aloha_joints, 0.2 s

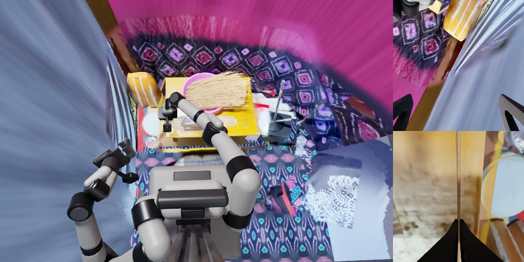R joints -48 -18 -57 -33 -66 -44 -62, 453 133 13, 0 -1 -100, -2 100 -1, 2. L joints -161 148 -116 -141 -28 -54 -75, 191 271 405, 78 5 -62, -38 83 -41, 89. Camera -5 -4 1196, 31 -1 -95, -1 -100 1
[-2.818, 2.583, -2.019, -2.457, -0.491, -0.951, -1.310, 0.99, -0.839, -0.312, -1.000, -0.584, -1.148, -0.764, -1.075, 0.02]

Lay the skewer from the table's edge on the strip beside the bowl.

[-2.818, 2.583, -2.019, -2.457, -0.491, -0.951, -1.310, 0.99, -0.834, -0.326, -0.969, -0.567, -1.183, -0.783, -1.067, 0.00]
